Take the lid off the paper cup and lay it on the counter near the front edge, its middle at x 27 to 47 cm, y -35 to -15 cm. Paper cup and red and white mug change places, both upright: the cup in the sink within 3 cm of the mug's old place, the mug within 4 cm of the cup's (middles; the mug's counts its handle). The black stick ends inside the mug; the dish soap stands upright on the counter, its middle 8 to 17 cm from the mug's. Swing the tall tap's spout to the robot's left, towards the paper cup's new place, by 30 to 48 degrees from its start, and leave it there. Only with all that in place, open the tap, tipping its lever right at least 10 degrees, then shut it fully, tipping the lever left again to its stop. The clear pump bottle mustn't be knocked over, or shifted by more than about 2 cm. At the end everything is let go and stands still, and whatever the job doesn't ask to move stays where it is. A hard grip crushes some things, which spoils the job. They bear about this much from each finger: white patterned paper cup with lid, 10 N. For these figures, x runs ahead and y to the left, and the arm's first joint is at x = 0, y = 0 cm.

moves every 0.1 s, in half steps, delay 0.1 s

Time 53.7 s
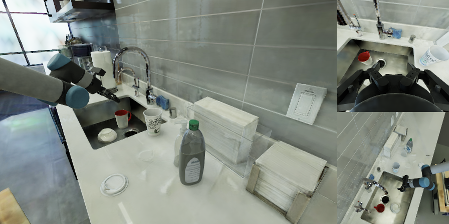C527 R428580447549573547572496431085

R392580638492484501500
R399586642492482503500
R407592645490482503500
R415596646489480505500
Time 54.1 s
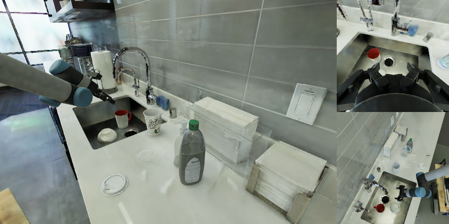C527 R415589464545575548577495436085

R424600649487480506500
R430602650485478506500
R438602653483476506500
R445602656481476508500
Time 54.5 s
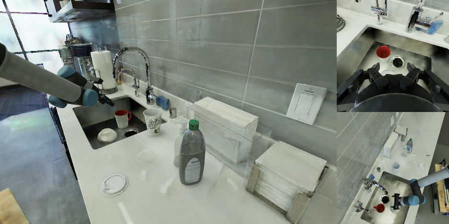C527 R406601481539579547582493443085

R456594649481476508500
R465588641481478508500
R476570614483482506500
R483554589487484506500
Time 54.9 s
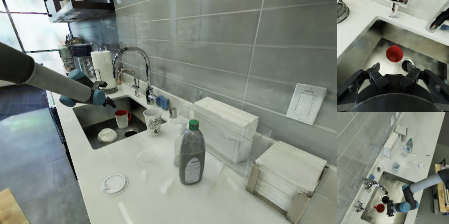C527 R400613499532584544587492452085

R489534558490490503500
R492520535494492503500
R494510519
R497504510
